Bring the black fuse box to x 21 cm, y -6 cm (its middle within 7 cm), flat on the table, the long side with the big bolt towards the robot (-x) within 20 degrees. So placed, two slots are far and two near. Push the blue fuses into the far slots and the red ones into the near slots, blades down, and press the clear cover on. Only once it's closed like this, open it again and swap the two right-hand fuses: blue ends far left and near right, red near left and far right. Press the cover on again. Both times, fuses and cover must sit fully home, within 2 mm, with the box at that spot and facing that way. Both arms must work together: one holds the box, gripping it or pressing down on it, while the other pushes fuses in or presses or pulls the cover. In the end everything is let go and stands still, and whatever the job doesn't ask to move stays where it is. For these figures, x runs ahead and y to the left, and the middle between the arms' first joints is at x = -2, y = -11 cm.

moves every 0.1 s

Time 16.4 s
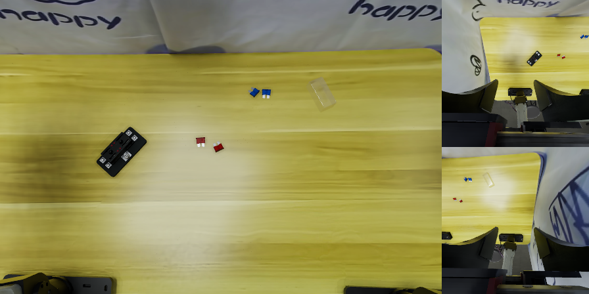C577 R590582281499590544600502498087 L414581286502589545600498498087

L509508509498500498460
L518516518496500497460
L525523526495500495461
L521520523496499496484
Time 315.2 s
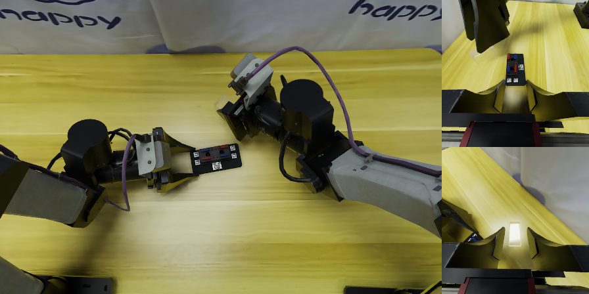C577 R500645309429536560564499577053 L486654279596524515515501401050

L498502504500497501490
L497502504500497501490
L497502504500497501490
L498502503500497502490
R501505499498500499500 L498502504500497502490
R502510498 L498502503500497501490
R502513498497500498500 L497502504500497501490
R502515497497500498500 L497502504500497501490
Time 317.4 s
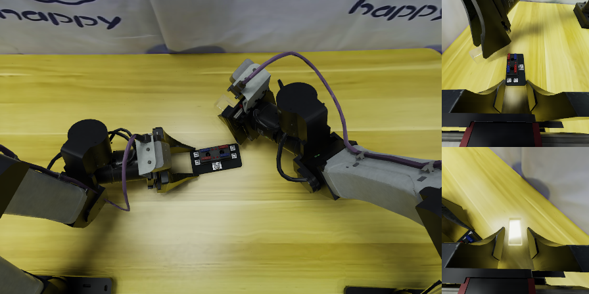C577 R501651308430540559564500576053 L486654279596524515515501401050

R501502499 L498502504500497502490
R501502499 L498502503500497502490
R500502499 L498502504500497501490
L497502504500497501490
L497502504500497501490
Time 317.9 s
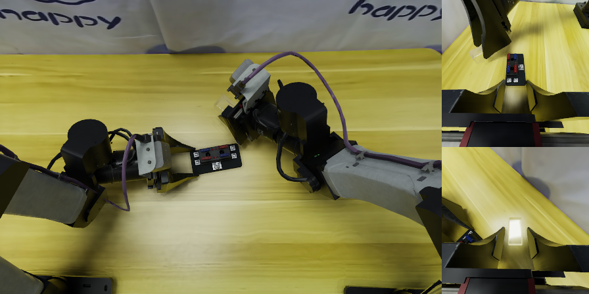C577 R501651308430541559564501576053 L486654279596524515515501401050

L498502504500497502490
R500500499500500500465 L498502503500497502490
R500500500500500500465 L498502504500497501490
R500500500500500500479 L497502504500497501490
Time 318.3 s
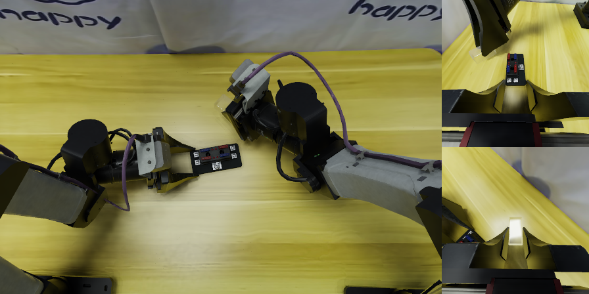C577 R501651308430541559564501576031 L486654279596524515515501401050

R500500500500500500488 L497502504500497501490
R500500500500500500488 L498502503500497502490
R500500500500500500488 L498502503500497502490
L498502504500497501490
L497502504500497501490
L497502504500497501490
L498502503500497502490
L498502503500497502490
L498502504500497501490
L497502504500497501490
L497502504500497501490
R498477502505499503490 L498502503500497502490
R495455504509498506490 L498502503500497502490
R491453498511490504490 L498502504500497501490
R487454491512483502490 L497502504500497501490
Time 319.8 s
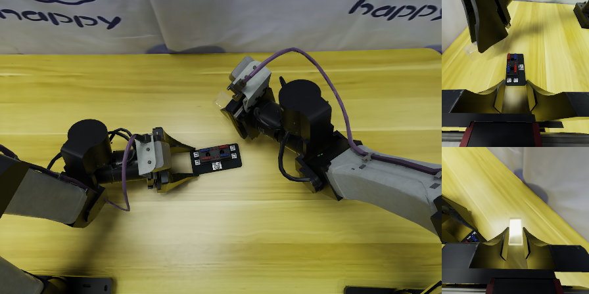C577 R500645307427537557561498579031 L486654279596524515515501401050

R486467484510477499490 L497502504500497501490
R487480478508474497490 L498502503500497502490
R489484474507473497490 L498502503500497502490
R489482472508472498490 L498502504500497501490
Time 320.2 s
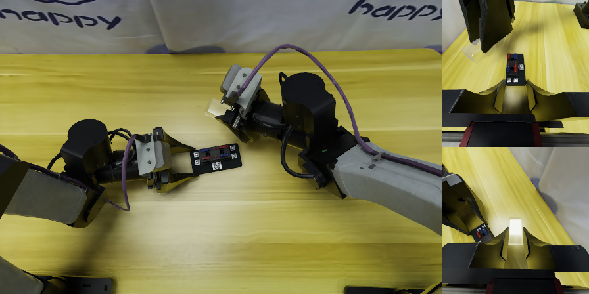C577 R496643302417538541541492591031 L486654279596524515515501401050

R489478471509471500490 L497502504500497501490
R489475471509471502490 L497502504500497501490
R491474470509471503490 L498502503500497501490
R492473468509471504490 L498502503500497502490
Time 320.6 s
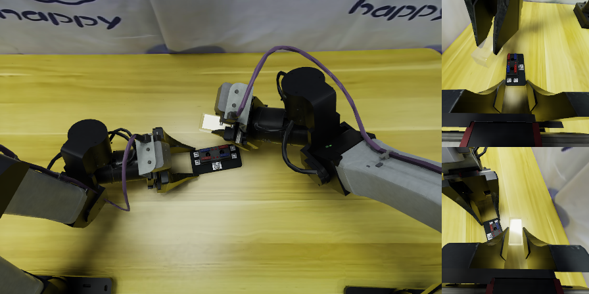C577 R494641294409537520516487598031 L486654279596524515515501401050

R494473466509471506490 L498502503500497502490
R495473466508471508490 L497502504500497502490
R497477474506478507490 L497502504500497501490
R498484479504483505490 L497502504500497501490
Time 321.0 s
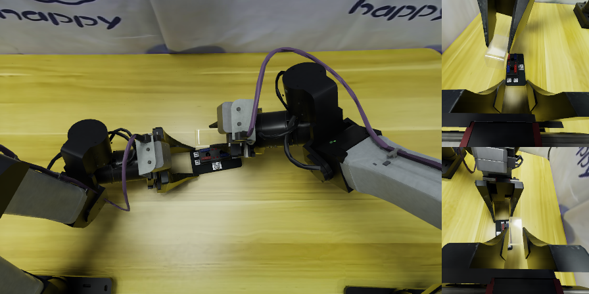C577 R492638287405533500494482598031 L486654279596524515515501401050

R499490481502486504490 L498502504500497501490
R500496485500490503490 L498502504500497501490
R501500489498493501490 L498502504500497502490
R501503492497496500490 L497502503500497502490
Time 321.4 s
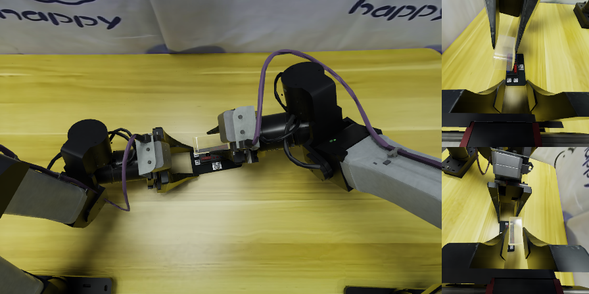C577 R492638284405531493486481597031 L486654279596524515515501401050

R502504494497497500490 L498502504500497501490
R502506494496498500490 L498502504500497501490
R502508494496498499490 L498502504500497501490
R502509494496498499490 L498502503500497502490
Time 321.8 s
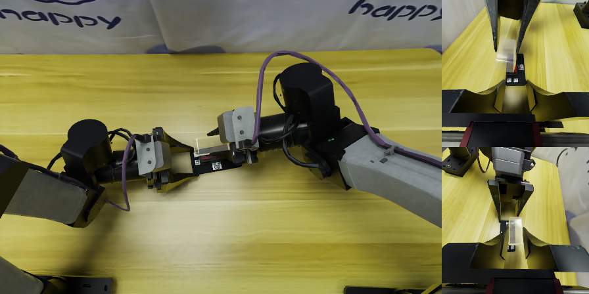C577 R492639283405532492485482597032 L486654279596524515515501401050

R502509494496498499490 L497502503500497502490
R502507494496498499490 L498502504500497501490
R502503495497498500490 L497502504500497501490
R502501495497498500490 L498502504500497501490
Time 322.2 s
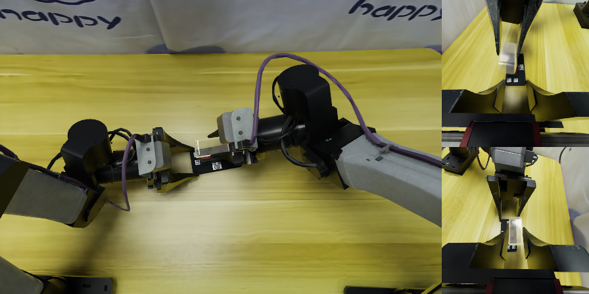C577 R492641283406532491485484598032 L486654279596524515515501401050

R502501495497498500490 L498502504500497502490
R502501495498498500490 L498502503500497502490
R501500495 L498502504500497501490
R501500496 L497502504500497501490
R501500497 L497502504500497501490
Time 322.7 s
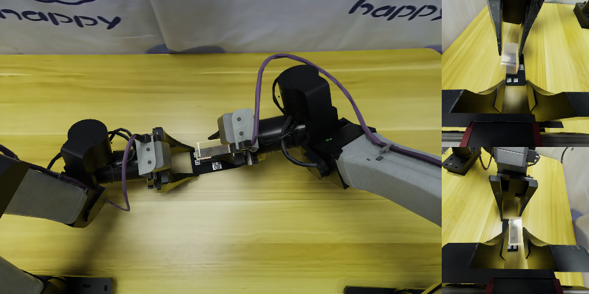C577 R492641282406532489484485598032 L486654279596524515515501401050

L498502503500497502490
L498502503500497502490
L498502504500497501490
L497502504500497501490
L497502504500497501490
R501500499 L498502503500497502490
R503501498 L498502504500497502490
R503501498 L498502504500497501490
R503501498 L497502504500497501490
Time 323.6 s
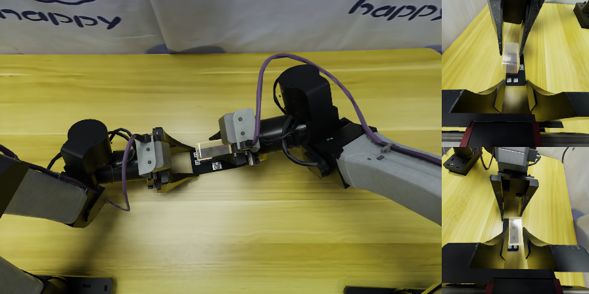C577 R493641282406532489484486598032 L486654279596524515515501401050

R502501497 L498502504500497501490
R502501497 L498502504500497502490
R502501497 L498502503500497502490
R502501497 L498502504500497501490
R502501497 L497502504500497501490
R502501497 L497502504500497501490
R501500498 L498502503500497502490
L498502504500497502490
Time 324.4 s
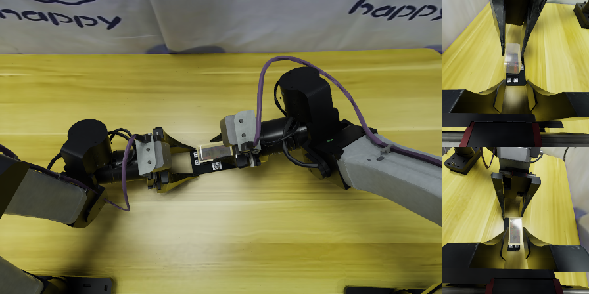C577 R493642281406533489483487598032 L486654279596524515515501401050

R500497500 L498502504500497501490
R500497500 L497502504500497501490
R500497501 L498502504500497501490
R499496501 L498502503500497502490
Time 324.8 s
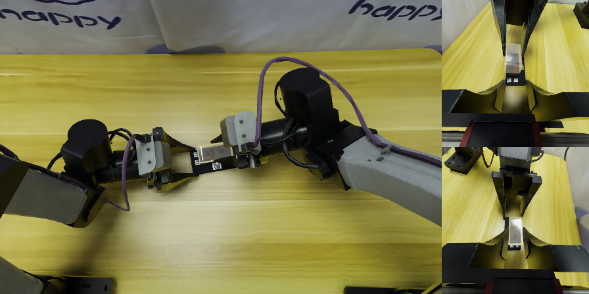C577 R494643281406533488483487598032 L486654279596524515515501401050

R499496502 L498502503500497502490
R499496502 L498502504500497501490
R499497501 L497502504500497501490
R499497501 L497502504500497501490
L498502503500497502490
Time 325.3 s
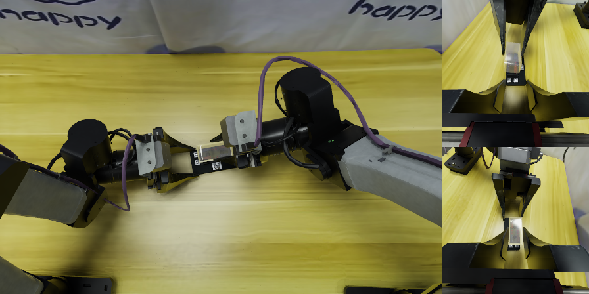C577 R493642281406532489483486598032 L486654279596524515515501401050

L498502504500497501490
L498502504500497501490
L497502504500497501490
R500504500499500500490 L498502503500497502490
R501508499498500499490 L498502503500497502490
R501511499497500499490 L498502504500497501490
R501512498496500498490 L497502504500497501490
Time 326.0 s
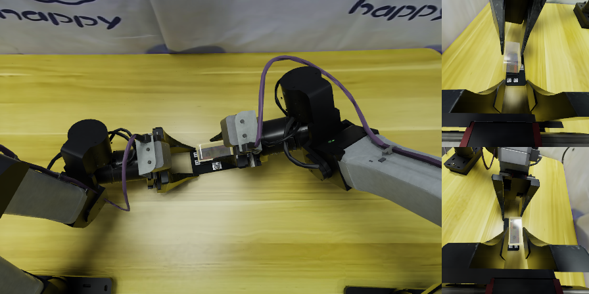C577 R493642281406532489483485597032 L486654279596524515515501401050

R502515498496500498490 L497502504500497501490
R502518497495500497490 L498502504500497502490
R502518497495500497490 L498502503500497502490
R502519497494500497490 L498502504500497501490
R502520497494500497490 L497502504500497501490
R502519497494500497490 L497502504500497501490
R502518497495501497490 L498502503500497502490
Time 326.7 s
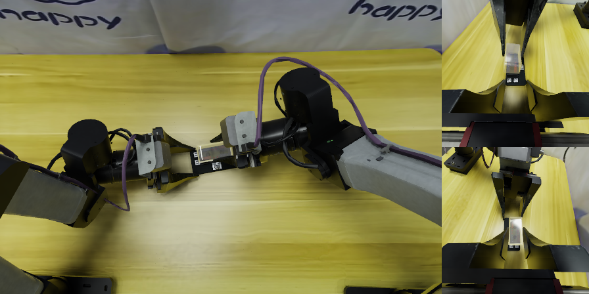C577 R493643281406532488483486598032 L486654279596524515515501401050

R502516497495501497490 L498502503500497502490
R502516497495500497490 L498502504500497501490
R502516497495500497490 L497502504500497501490
R502516497495500497490 L497502504500497501490
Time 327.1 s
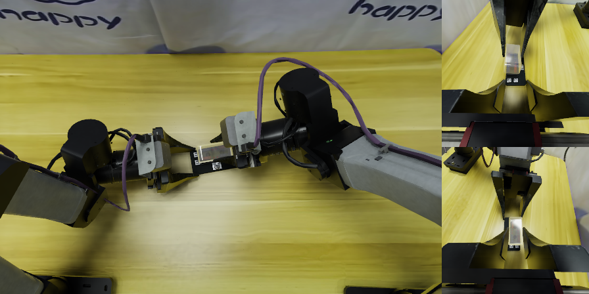C577 R493644281406532488483487598032 L486654279596524515515501401050

R502514498496501498490 L498502503500497502490
R501509498497500498490 L498502503500497502490
R501505499 L498502504500497501490
R501505499 L497502504500497501490
R501505499 L497502504500497501490
R501505499 L498502503500497502490
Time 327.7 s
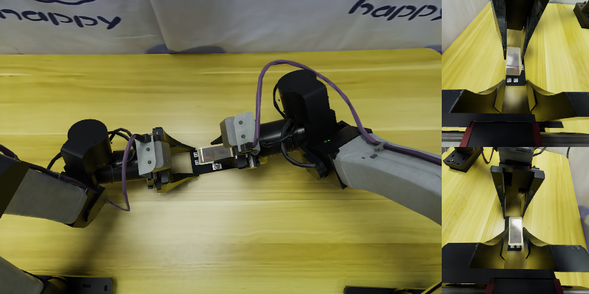C577 R493645281406533487483488598032 L486654279596524515515501401050

R501505499 L498502503500497502490
R501505499 L498502504500497501490
R501505499 L497502504500497501490
R501505499 L497502504500497501490
R499504499 L498502503500497502490
R496505499 L498502503500497502490
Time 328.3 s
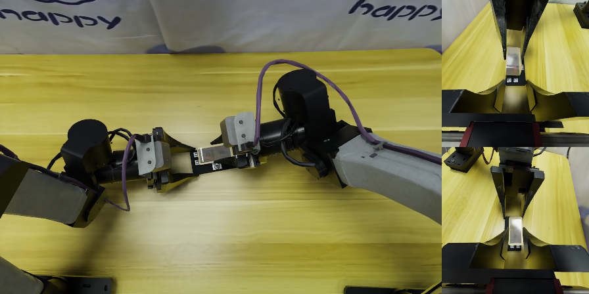C577 R493645281406532487482488598032 L486654279596524515515501401050

R496504500 L498502504500497501490
R496505502 L497502504500497501490
R496500502498501498490 L497502504500497501490
R496499502497500497490 L498502504500497502490
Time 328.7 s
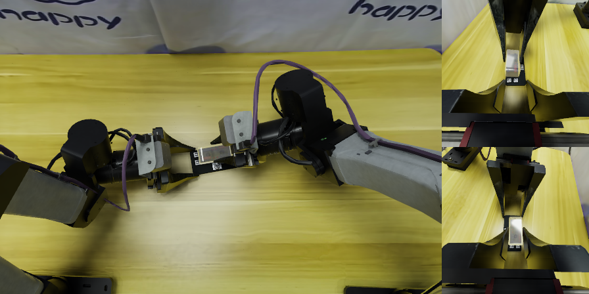C577 R493647282407534487483491598032 L486654279596524515515501401050

R497499501496500496490 L498502504500497502490
R497499500496500495490 L498502504500497501490
R498499500497500494490 L497502504500497501490
R499499499496500494490 L497502504500497501490
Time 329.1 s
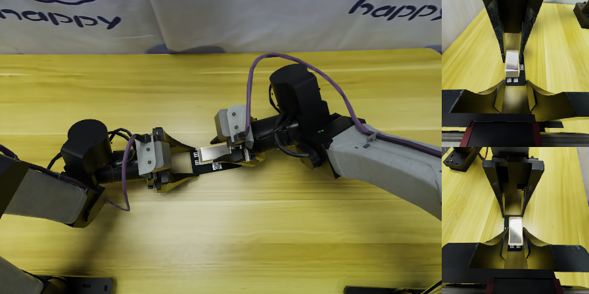C577 R493648282408537485483497598032 L486654279596524515515501401050

R500501499497500495490 L498502504500497502490
R500502498498500496490 L498502503500497502490
R501504497499500496490 L498502504500497501490
R501506496499500497490 L497502504500497501490
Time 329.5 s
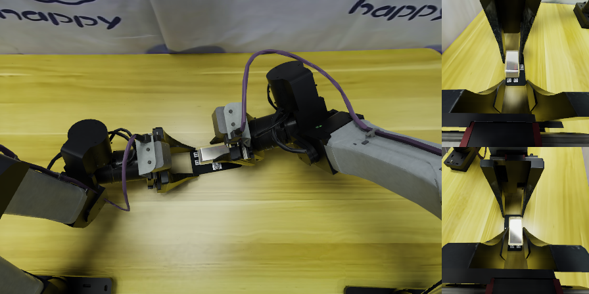C577 R493648282409538484482499598032 L486654279596524515515501401050

R501507496499500496490 L497502504500497501490
R502509495498500496490 L498502504500497502490
R503512493497500496490 L498502504500497502490
R503513493497500495490 L498502504500497501490
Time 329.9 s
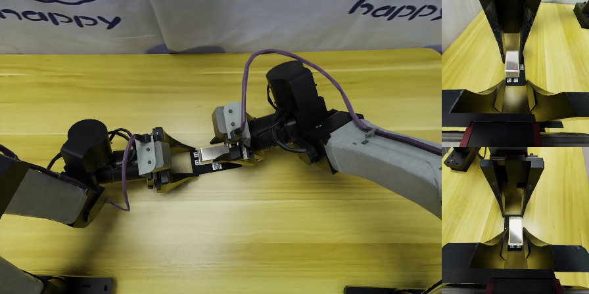C577 R493648282409538484482500598032 L486654279596524515515501401050

R503513493497500495490 L497502504500497501490
R503513493497500496490 L498502504500497501490
R503512493497500496490 L498502503500497502490
R503512493497500496490 L498502504500497502490
R503512493497500496490 L497502504500497501490
R503512493497500496490 L497502504500497501490
R503512493497500496490 L498502504500497502490
R503512493497500496490 L498502504500497501490
R501508494498500497490 L498502504500497501490
R500503494499499499490 L498502504500497501490
R500503494499499499523 L498502504500497502490
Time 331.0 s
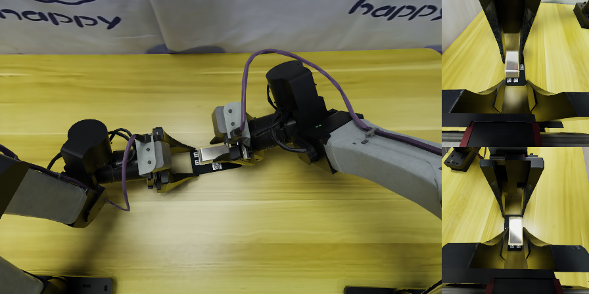C577 R493648282409538484482500598034 L486654279596524515515501401050

R500502494499499499523 L498502503500497502490
R500501494499499499518 L498502504500497501490
R498497496 L497502504500497501490
R498495497 L498502502499498501490
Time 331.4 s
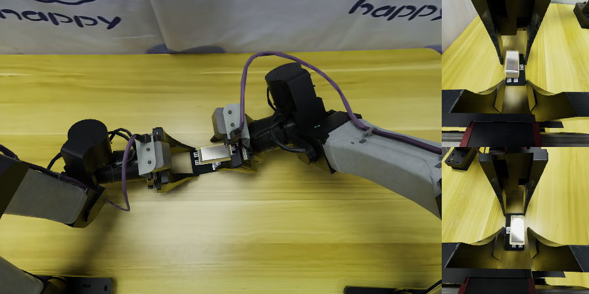C577 R493650281410539483482503598053 L486654279596524515515501401050

R497494498502499501500 L499501499499500501490
R497488499504499502500 L499500499499500501520
R496482500505499503500 L499500500499500501520
R495473502508499504500 L500499499499500500517
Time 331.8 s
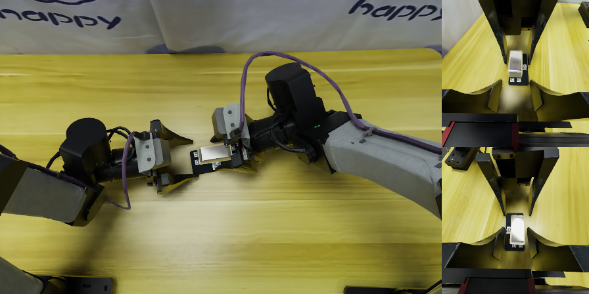C577 R494650281410539483482503598053 L485654281595524518518502402068

R494465503510499506500 L500500495
R494455504512499507500 L500499495
R494449504513499508500 L501498495499502500500
R501451505511500507500 L501492497501502499500
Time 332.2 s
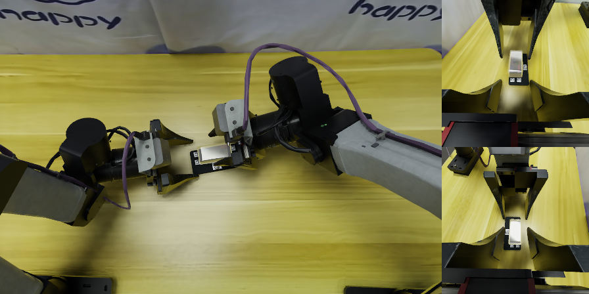C577 R493642282408537485482496598053 L485654281595524518518502402068

R509456505508500505500 L502487499503502498500
R521462506506500503500 L503478501506502497500
R530465507505499503500 L504468504509502496500
R531466507506498504500 L505459506513502495500
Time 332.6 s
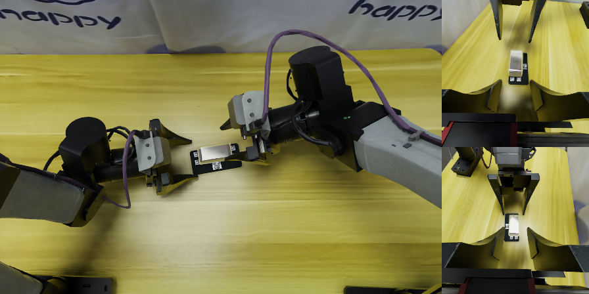C577 R500637284408537488485496599053 L485653281595526519520501402068

R528467505506497505500 L507450508518503493500
R515470500507496505500 L500449506517503493500
R506473498507495505500 L493452503513503494500
R498474497507496505500 L486458498511504495500
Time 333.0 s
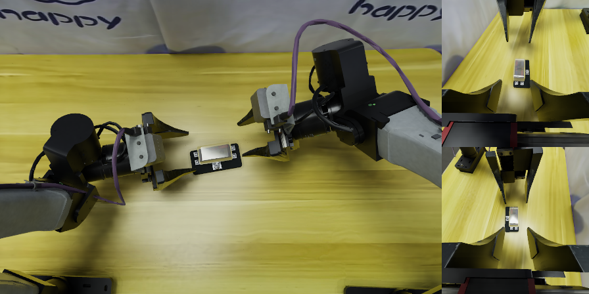C577 R506636285408537487484496599053 L483644283595522523522508403068

R496473499507496505500 L483463496509505495500
R496473501507497505500 L485471491508507495500
R496473501507497505500 L490474489507508495500
R496477501507498504500 L493475489508509495500
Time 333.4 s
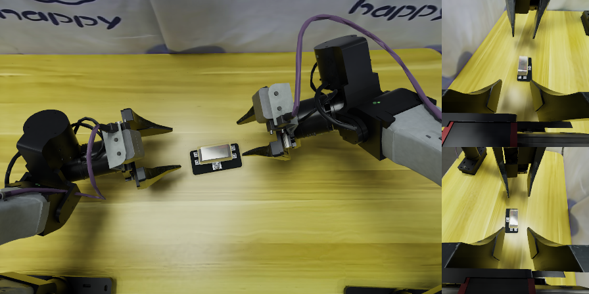C577 R506632285408536487483492598053 L477641283594523525524507403068

R497485500504499503500 L496474490509509495500
R499495500 L496474491510509495500
L497474492510509495500
R500502501 L497474492510508495500
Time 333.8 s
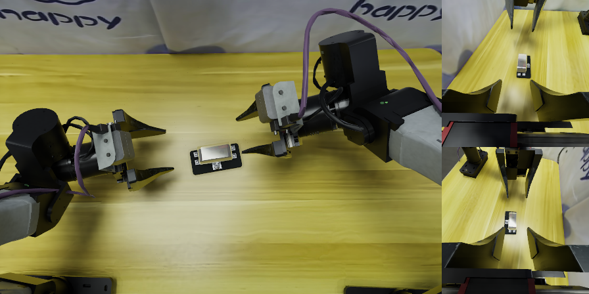C577 R506629285407534487482489598053 L474641282594523524524506403068

R499502501 L497474492511508495500
R499502501 L499474493511508495500
R500502501 L501476494511508495500
R500502502 L504476495510508495500
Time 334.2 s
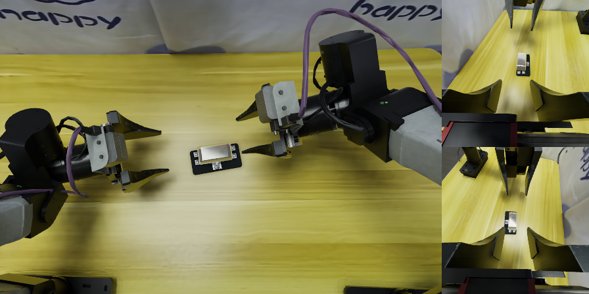C577 R506629285407534487482489598053 L472640282594523524523506403068

R500502501 L505476496510508495500
L505476496511507495500
R500502501 L505475497511507495500
R500502501 L504477498510506495500
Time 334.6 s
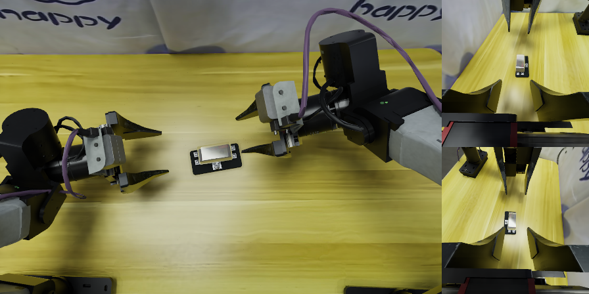C577 R505629285407534487482488598053 L473637281595520522521509403068

R500502500 L503483499508505496500
R500502500 L502490499505503498500
R501502500 L501495500503502499500
R501502500 L501497501
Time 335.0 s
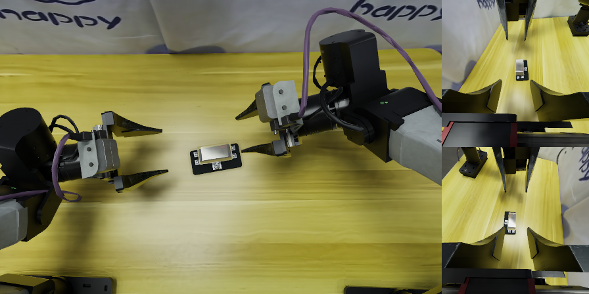C577 R505629285407534487482488598053 L473634280597516519517513402068

R500502500
R500502500
R500502500
R501502500
R500502500
R500502500
R500502500
R501502500
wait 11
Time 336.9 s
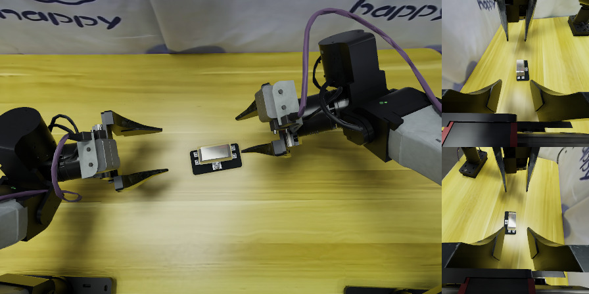C577 R505629285407534487482489598053 L473634281597516520517514403068

hold
hold
hold
hold
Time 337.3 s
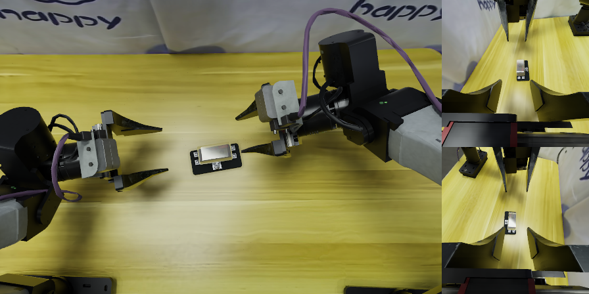C577 R505629285407534487482489598053 L473634281597516520517515403068

done
